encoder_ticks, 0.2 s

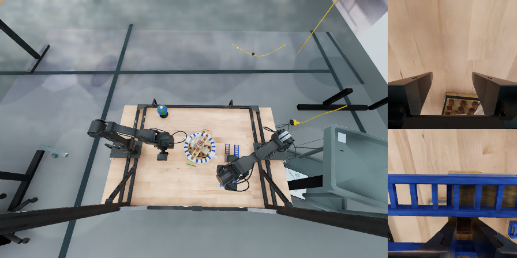R joints 32 102 85 -73 1 40, -171 -181 144, 0 1 -100, 99 -14 0, 13. L joints 0 76 42 -41 0 0, -4 204 75, 0 -26 -97, 100 -2 1, 55. Camera -290 22 1046, 41 1 -91, 2 -100 0
2415,3204,3011,1222,2055,2503,13,2048,2907,2524,1581,2044,2046,55

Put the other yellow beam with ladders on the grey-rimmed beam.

2468,3219,2966,1280,2056,2542,0,2048,2907,2524,1581,2044,2046,55
